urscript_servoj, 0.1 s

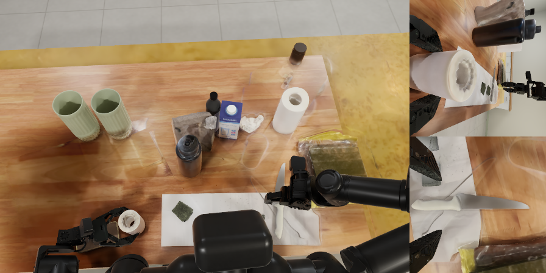R joints -127 -69 157 -136 -154 9 -55, 256 -259 56, 0 0 -100, -23 -97 0, 95. L joints 39 43 18 -95 25 -24 -75, 230 283 45, 23 -90 -37, -97 -25 0, 74. Camera 8 52 1235, 43 -3 -90, -6 -100 0
servoj([-2.2119, -1.1966, 2.7407, -2.3693, -2.6910, 0.1547, -0.9625]) # right
rq_move(0) # right
servoj([0.6858, 0.7459, 0.3176, -1.6559, 0.4435, -0.4217, -1.3171]) # left
rq_move(56) # left

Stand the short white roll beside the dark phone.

rq_move(1) # right
servoj([0.6670, 0.7397, 0.2982, -1.6349, 0.4346, -0.4314, -1.3186]) # left
rq_move(94) # left
